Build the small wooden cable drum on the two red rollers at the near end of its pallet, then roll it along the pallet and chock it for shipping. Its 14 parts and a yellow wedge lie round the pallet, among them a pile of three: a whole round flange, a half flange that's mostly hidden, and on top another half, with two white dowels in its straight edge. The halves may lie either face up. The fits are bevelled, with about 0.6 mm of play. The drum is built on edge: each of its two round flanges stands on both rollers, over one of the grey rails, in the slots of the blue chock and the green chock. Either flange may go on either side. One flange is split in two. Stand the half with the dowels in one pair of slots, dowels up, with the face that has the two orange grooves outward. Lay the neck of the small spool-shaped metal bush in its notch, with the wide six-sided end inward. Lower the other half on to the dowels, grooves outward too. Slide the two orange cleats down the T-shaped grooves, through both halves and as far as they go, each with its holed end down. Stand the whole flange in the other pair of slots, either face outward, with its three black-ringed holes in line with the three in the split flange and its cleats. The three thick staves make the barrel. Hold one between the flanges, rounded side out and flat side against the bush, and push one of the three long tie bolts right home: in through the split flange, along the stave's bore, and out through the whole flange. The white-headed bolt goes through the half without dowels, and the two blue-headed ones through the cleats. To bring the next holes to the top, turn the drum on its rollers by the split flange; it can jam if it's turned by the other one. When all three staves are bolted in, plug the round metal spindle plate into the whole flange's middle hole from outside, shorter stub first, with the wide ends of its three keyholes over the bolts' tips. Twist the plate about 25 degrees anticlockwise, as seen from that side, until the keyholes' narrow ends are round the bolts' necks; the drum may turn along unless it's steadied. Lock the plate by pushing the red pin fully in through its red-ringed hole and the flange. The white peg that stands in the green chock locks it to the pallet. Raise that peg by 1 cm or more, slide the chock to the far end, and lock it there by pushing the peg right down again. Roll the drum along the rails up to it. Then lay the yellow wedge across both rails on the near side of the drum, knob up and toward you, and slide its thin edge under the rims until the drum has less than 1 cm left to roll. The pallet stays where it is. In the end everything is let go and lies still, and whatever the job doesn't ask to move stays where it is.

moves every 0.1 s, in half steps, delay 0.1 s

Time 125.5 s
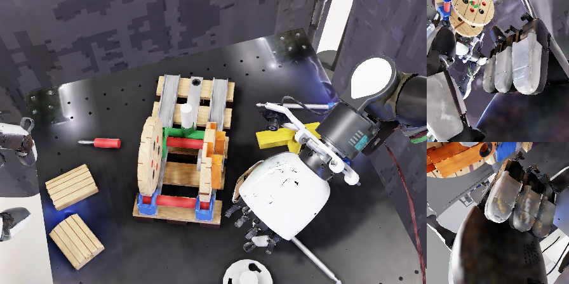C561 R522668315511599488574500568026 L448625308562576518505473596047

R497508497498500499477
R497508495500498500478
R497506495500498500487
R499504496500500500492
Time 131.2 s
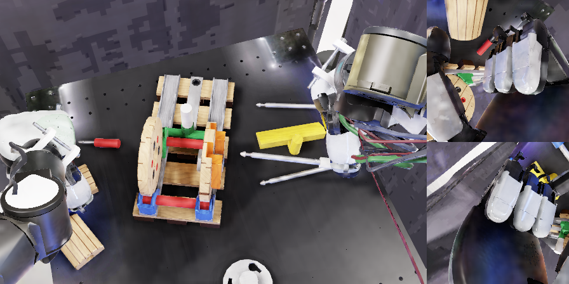C561 R544644323477587457489454412011 L448660327523596513451500587060

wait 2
L500512500
L502522501501502498500
L502526501
L504524499
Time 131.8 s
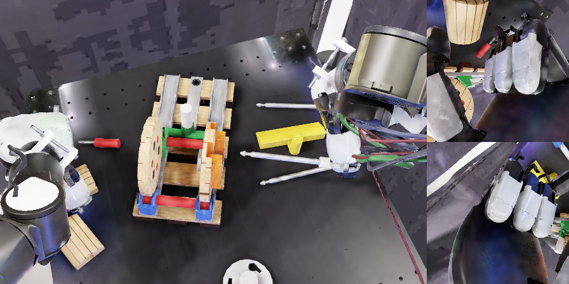C561 R544644323476587457489454412011 L447663327523596514450500587060

L504520499
L504518499
L504514499
L504514499498502499493
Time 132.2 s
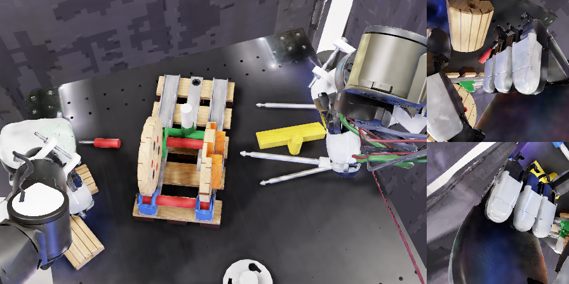C561 R544644323476587457489454412011 L447666327523596514450500587060

L502518499498502499493
L502516499
L502510499499502502460
L502506499499500502460
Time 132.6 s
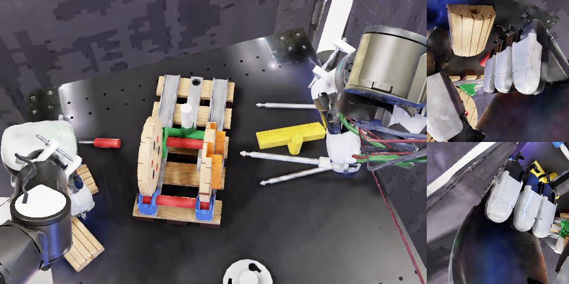C561 R544644323476587457489454412011 L447667327523596513451500587047

L505506497498500499460
L507506498498502499460
L507504498498502499460
L503504497500500500460
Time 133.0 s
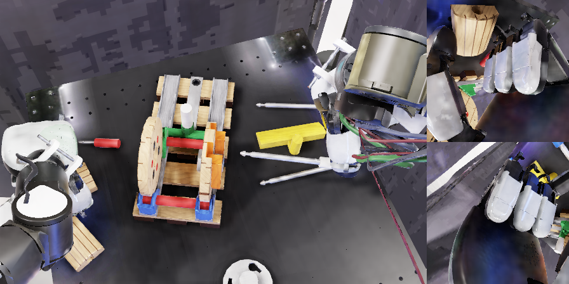C561 R544644323476587457489454412011 L447668327523596513451500587046

L503504497
L503504497
L501504498
hold
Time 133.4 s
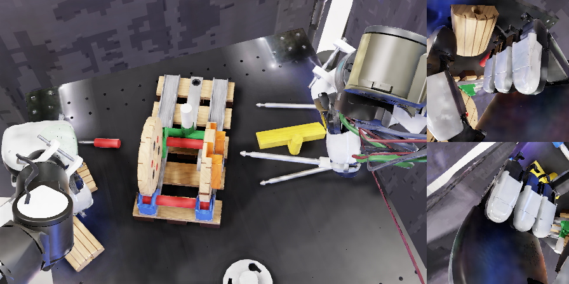C561 R544644323476587457489454412011 L447667327523596514451499587046

hold
L502502499
L502502499
L502504499
L502504499
L503504497
L503504497
L502502499
hold
L509458498498506499490
L518414501496512499490
L526384509498512493490
L517376513500508492490
L528386510500510492490
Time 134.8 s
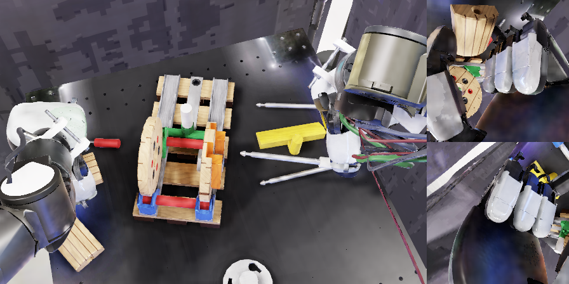C561 R544644323476587457489454412011 L453652327522597505462504592046

L541392509498512491490
L561402513496516491490
L573410514494520490490
L581434516494522492490
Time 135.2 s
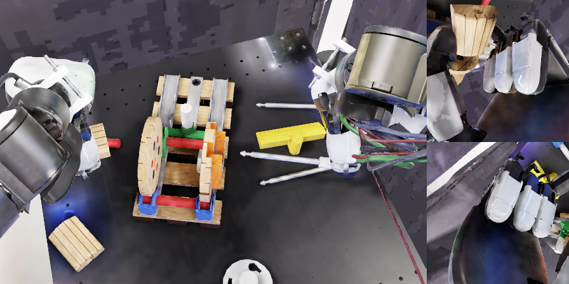C561 R544644323476587457489454412011 L462634328524597497474509596046

L583454517494520492490
L573468514495518495490
L571480513495520495490
L566486516495522495490
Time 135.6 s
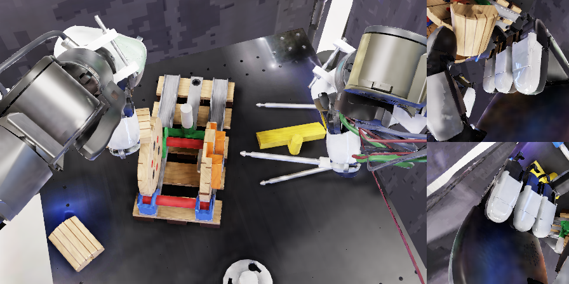C561 R544644323476587457489454412011 L476629330525596489489514598046

L560492517495518495490
L542490514497512495490
L533496509497512497490
L527500507497512497490
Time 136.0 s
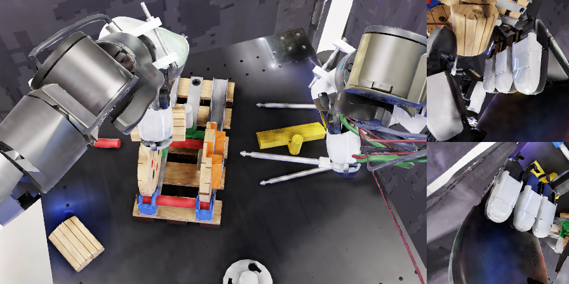C561 R544644323476587457489454412011 L485629332525595482501519598046

L523502508497512497490
L521500508497510497490
L517498507499508498490
L511496507
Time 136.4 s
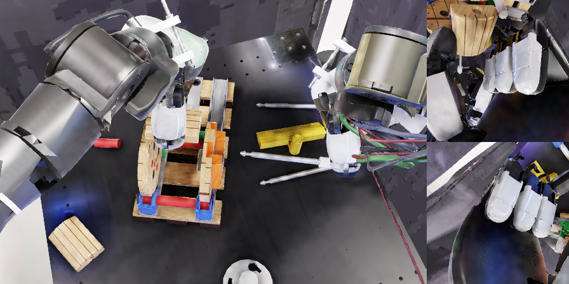C561 R544644323476587457489454412011 L489631332524594477509522597046

L503500503
L498504501
L494508500
L493504502
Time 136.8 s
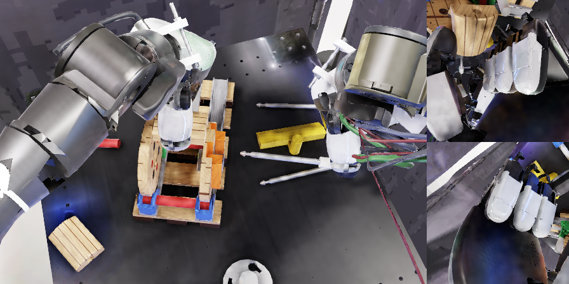C561 R544644323476587457489454412011 L490633332524594476510522597046

L493498502
L493494502
L493494502
L493494502
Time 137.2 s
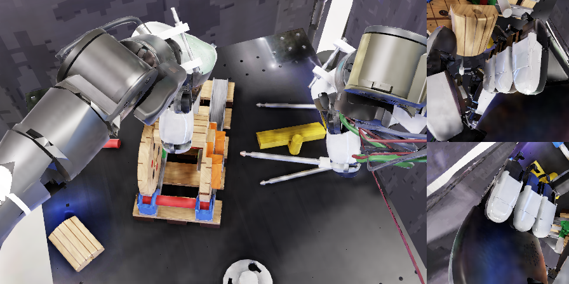C561 R544644323476587457489454412011 L490633332524594477510522597046

L493494502
L493494502
L495496503
L499496502
hold
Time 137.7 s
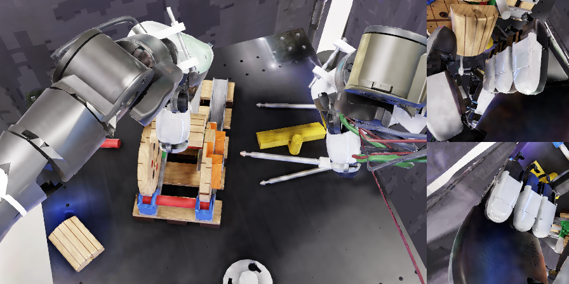C561 R544644323476587457489454412011 L489633332524594477509521597046

hold
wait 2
L499506498
L499510498502500501490
L499520496
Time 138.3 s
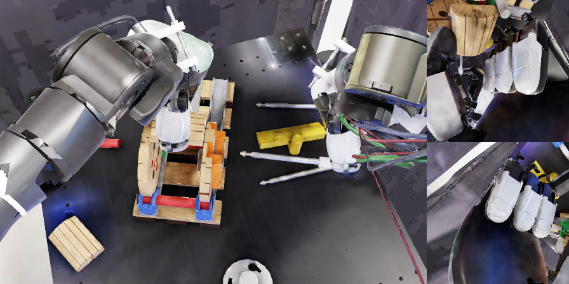C561 R544644323476587457489454412011 L490633332524594478509520597046

L498528493
L498528493
L498526493
L499522496
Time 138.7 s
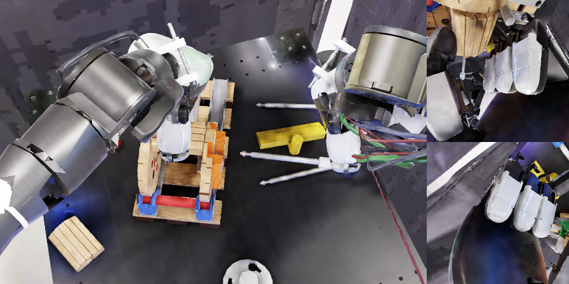C561 R544644323476587457489454412011 L489638331524595478509520598046

L499518496
L499516496
L499516496
L499518496
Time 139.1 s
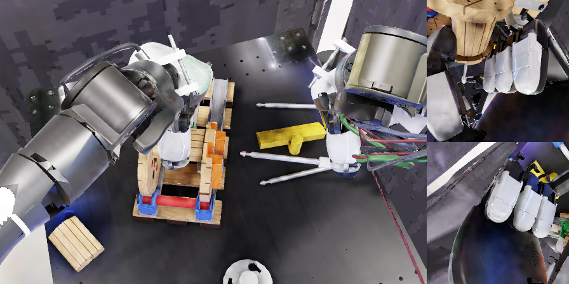C561 R544644323476587457489454412011 L489641330524595478509520598046

L499512498
L498506499
hold
hold
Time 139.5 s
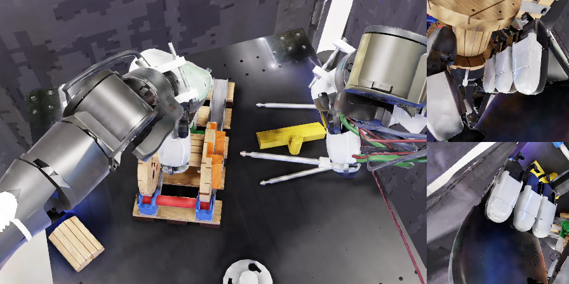C561 R544644323476587457489454412011 L489642330524595478509520598046

hold
R489500503
R481500503501498498493
R478500504501498496493
R479500502
R481498503
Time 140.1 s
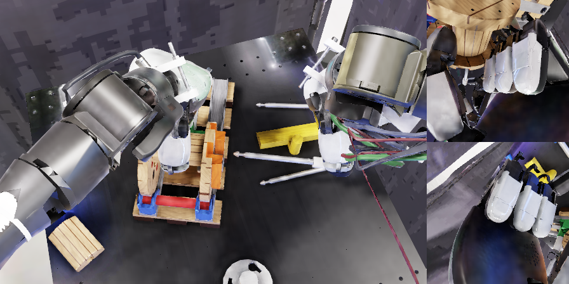C561 R541644324478587457489454412011 L489642330524595478509520598046

R482498503499498498493
R482498505
R484500504
R490500499
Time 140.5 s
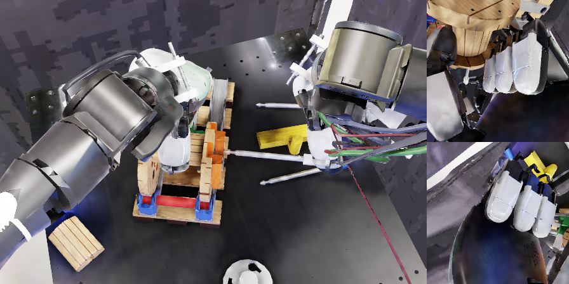C561 R538643325478588457489454412011 L489642330524595478509520598046

hold
hold
hold
R494500500
R487500501502502501493
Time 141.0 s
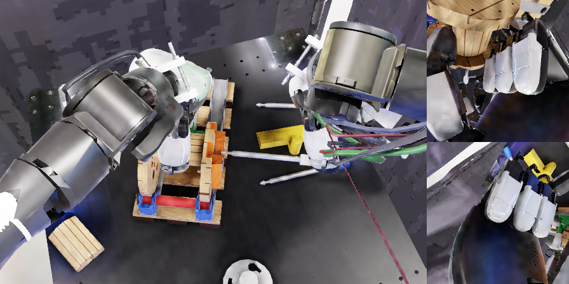C561 R537643324479588457489454412011 L489642330524595478509520598046

R485500502
R485500502
R484498504
R482498503
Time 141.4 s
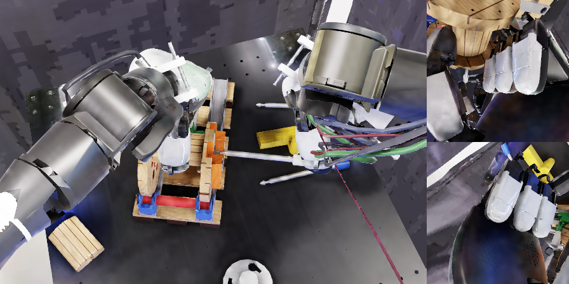C561 R535643324478588457489454412011 L489642330524595478509520598046

R481500503
R481500503
R481500503
R487500501
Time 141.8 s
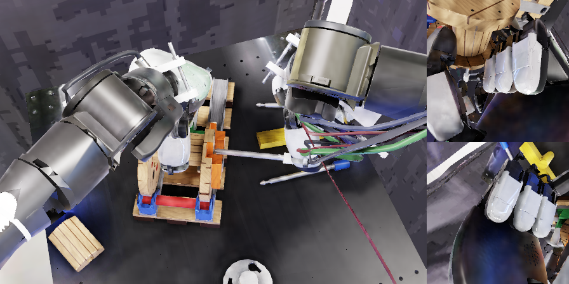C561 R531643325478588457489454412011 L489642330524595478509520598046

R489500501
R487500503
R482500503
R485502502
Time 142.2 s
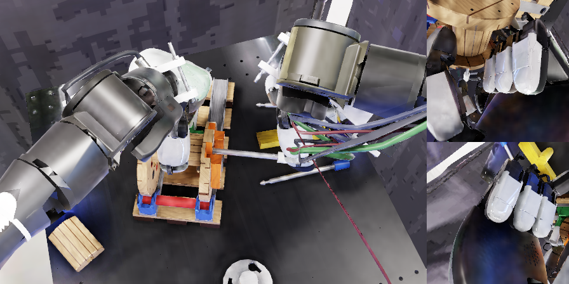C561 R529643325478588457488454412011 L489642330524595478509520598046

R492502500
hold
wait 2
R489500501
R483500502
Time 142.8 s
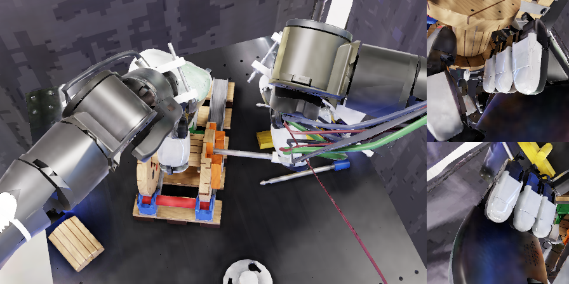C561 R528643325478588457489454412011 L489642330524595478509520598046

R481500501
R487500501
R487500501
R485500502
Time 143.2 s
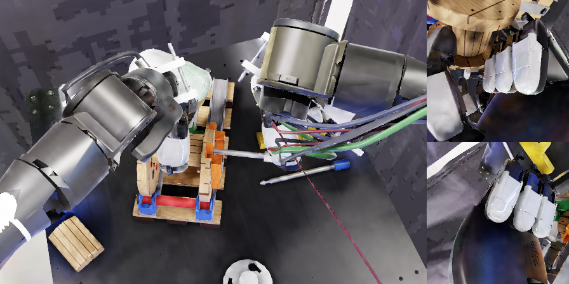C561 R526643326479588457488454412011 L489642330524595478509520598046

R481500503
R477500502501498502493
R483500502
R490500499
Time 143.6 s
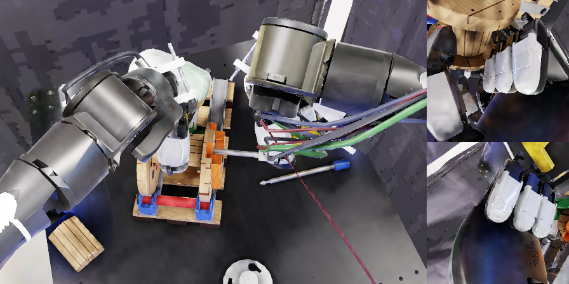C561 R523643326479588458489455412011 L489642330524595478509520598046

R494500500
hold
R489500501
R483500502
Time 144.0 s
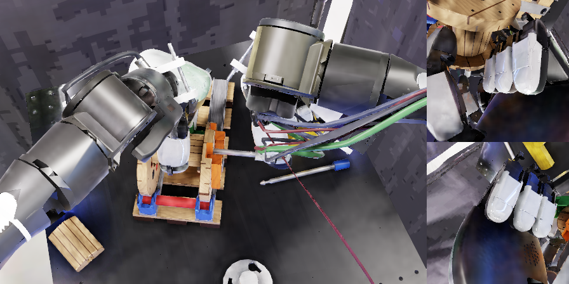C561 R523643326479588458489455411011 L489642330524595478509520598046

R481500503500498500493
R483500502
R485500502
R485500502500498500493
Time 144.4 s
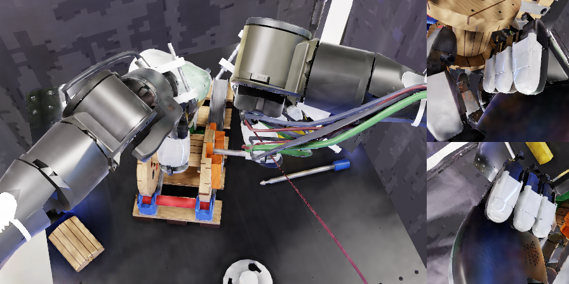C561 R519644327479588458490455411011 L489642330524595478509520598046

R485500502
R485500500501498502493
R492500500
hold
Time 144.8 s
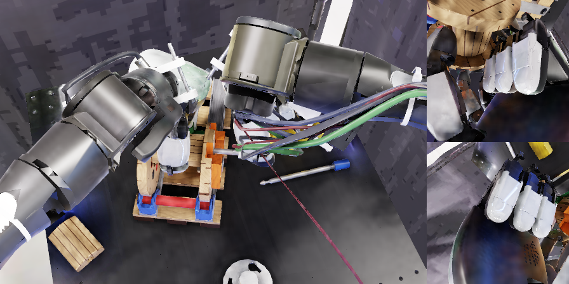C561 R517644327479588458490455411011 L489642330524595478509520598046

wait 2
L500500500500500500518
L500500500500500500518
L500502500499500502515
L500500500499500502509
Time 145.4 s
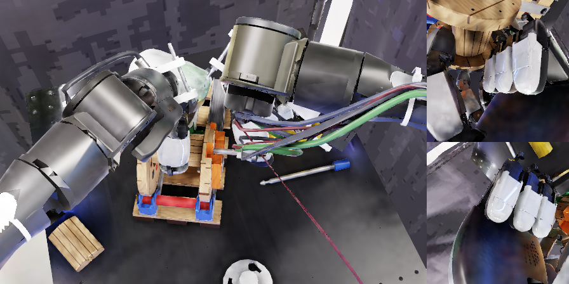C561 R517644327478588458491455411011 L489642330524595478509520598050

L500500500500500500507
L502500499500500500506
L501502498500500500505
L498502499500500500505
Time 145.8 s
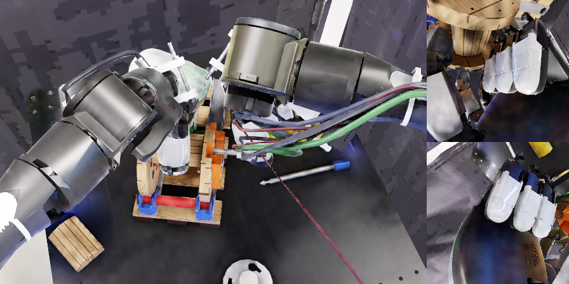C561 R517644327478588458491455411011 L489642330524595478509520598053

L497478503500500500505
L495456509498500499505
L496444513
L496446515
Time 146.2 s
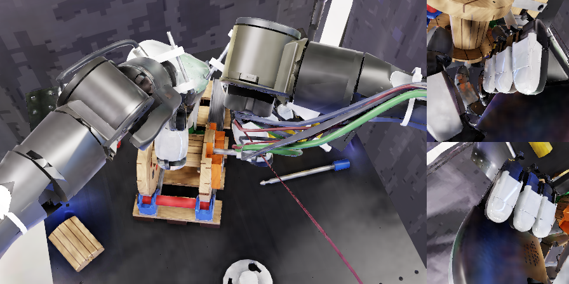C561 R517644327478588458491455411011 L488636332523595478510520597053

L498470506
L501488502
hold
hold
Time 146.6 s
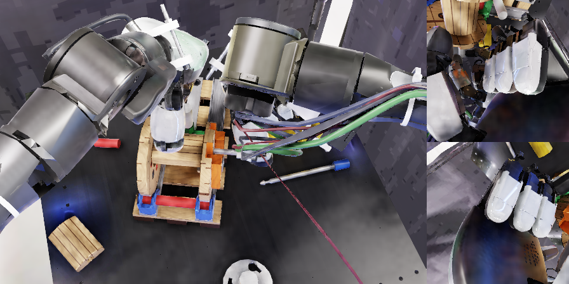C561 R517644327478588458491455411011 L488632333524595478509520598053

hold
hold
L494502500502498484460
L487502501505496468460
L473502499505494460460
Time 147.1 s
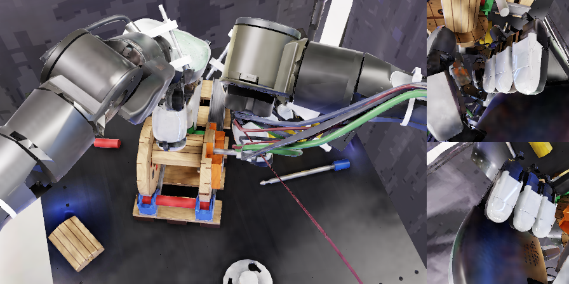C561 R517644327478588458491455411011 L490632333533592479512518598028

L461500498503492457474
L459502497503490459487
L459500499502490461500
L463502498501490465500
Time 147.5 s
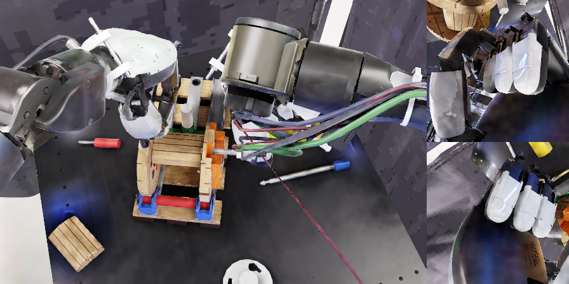C561 R517644327478588458491455411011 L484633332554582481515512598000

L467500499499490466500
L471502498500492471500
L476502497500492471500
L478502496500492471500
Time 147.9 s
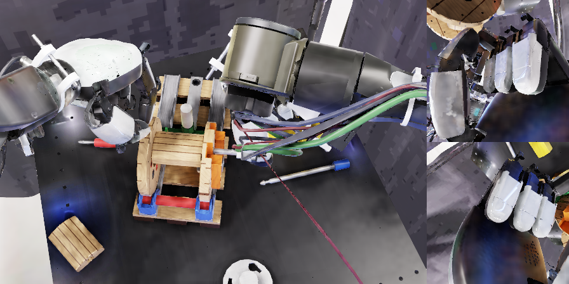C561 R517644327478588458491455411011 L479633332569571484515508599000

L478504496498494470500
L478506496498494470500
L478508496498494468500
L480512497499494466500
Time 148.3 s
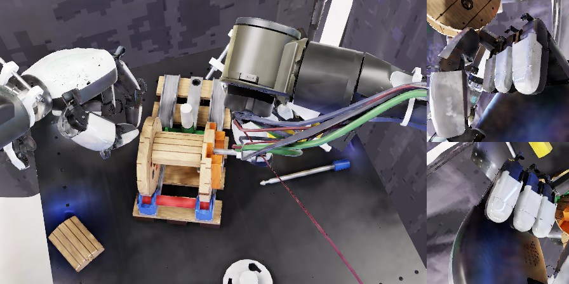C561 R517644327478588458491455411011 L475635331581558486514504599000

L478516498499494465500
L488520499499494465500
L499522498500496469500
L514518495500498479500
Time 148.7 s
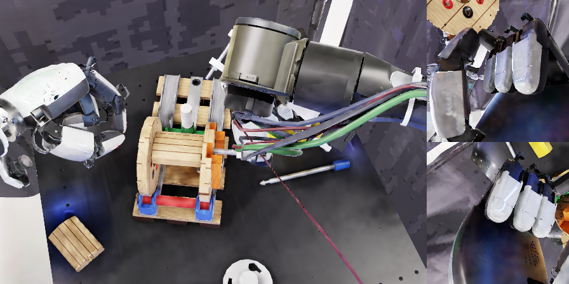C561 R517644327478588458491455411011 L471638331591539490510501599000

L522512496499500487500
L522506496500502492500
L515502498
L513502497
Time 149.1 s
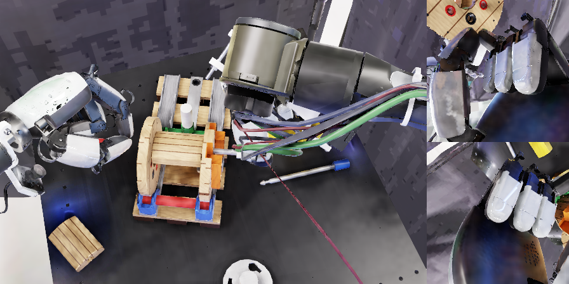C561 R517644327478588458491455411011 L474640330594534490510500599000

L515500498
L517498498
L515498500
L508498500
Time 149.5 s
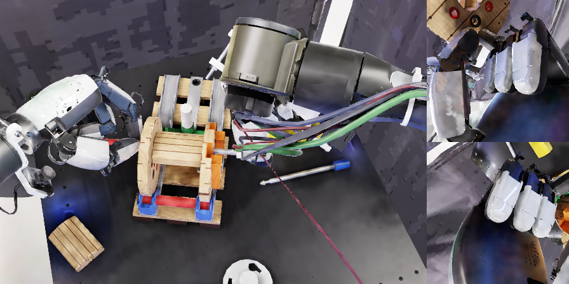C561 R517644327478588458491455411011 L477640330594534490511500599000

L504498499
hold
hold
R492502500
R484502500
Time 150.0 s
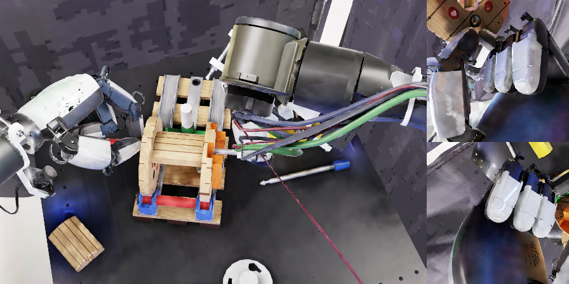C561 R517644327478588458491455411011 L477640330594534490511500599000

R479500500499498498493
R480500499
R480502499
R480502499
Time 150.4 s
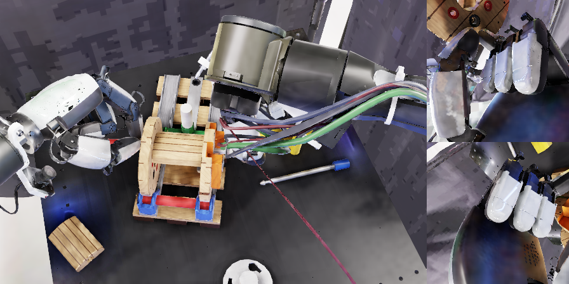C561 R514643328480588458491455411011 L477640330594534490510500599000

R482500499
R490500499
R494500498
hold
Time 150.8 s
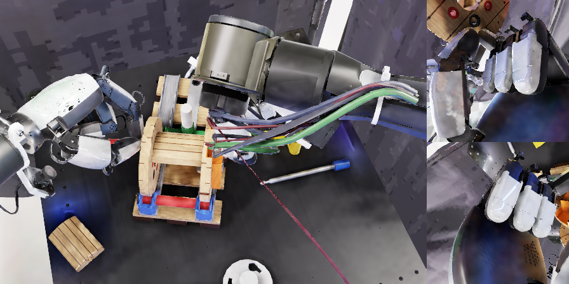C561 R512643328480588458491455411011 L477640330594534490510500599000

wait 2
R492502498500502500493
R486502498500504500493
R484502500 L502502501
R482502499512502501493
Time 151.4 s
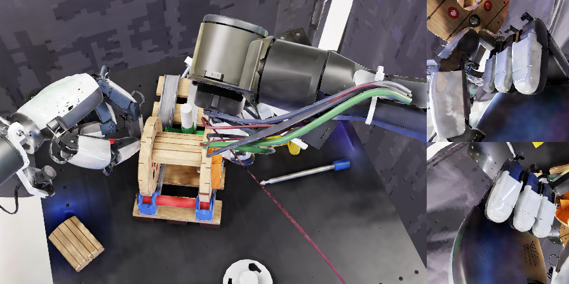C561 R511643328480588458489455411011 L477640330593534491510500599000

R478504498523500500493 L506500500
R480502499530498498493 L506502500
R480502499532496496493 L506502500
R482502497521496500493 L507500498
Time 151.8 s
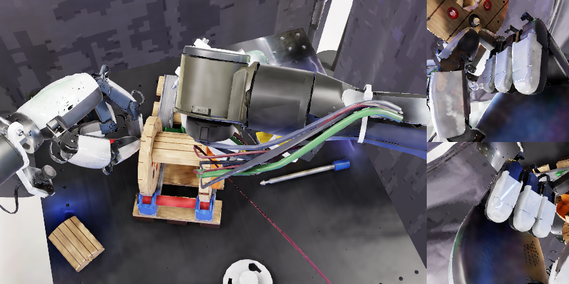C561 R509643328482595474486471405011 L477640331594534491510500600000

R484502498508496502493 L507500498
R482502499501496504493 L507502498
R482502499501496504493 L506500500
R482502497501496504493 L507502498
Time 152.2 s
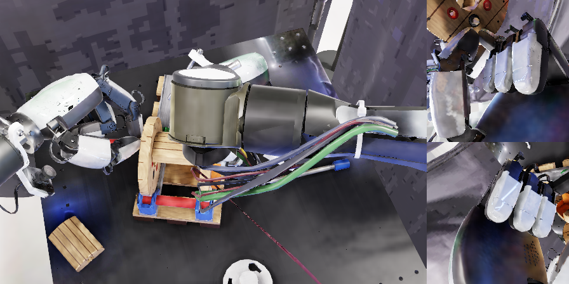C561 R509643328483596477486475404011 L477640331593534491510500600000

R482502497500496506493 L506500500
R484502498500496506493 L506500500
R484502498501496504493 L504500499
R486502498 L504500499
R486502498 L504500499
R486502498 L504500499
R486502498 L504500499
R486502498 L504500499
R486502498
R486502498
R486502498
R486502498
R486502498
R500500500499500502493 L496500499
R514500502500502500493 L490500499
R518500503 L471502500
R520500501 L451500503
